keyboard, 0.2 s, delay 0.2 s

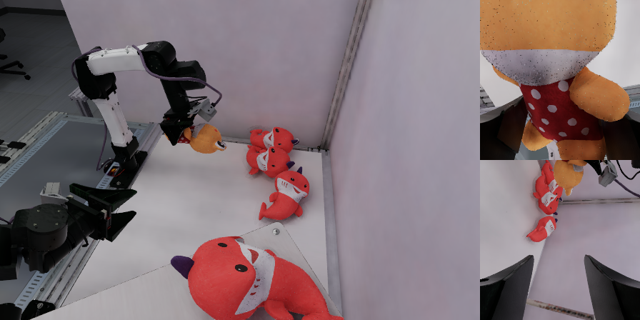R -251 511 392, 32 24 92, 26 -95 16, 63. L -186 570 709, 22 96 -18, -30 -11 -95, 79. Camera 807, 0 69 72, 100 0 0

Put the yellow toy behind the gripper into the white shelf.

R> f1 L> d2 r7 s20 e14 l5 x40
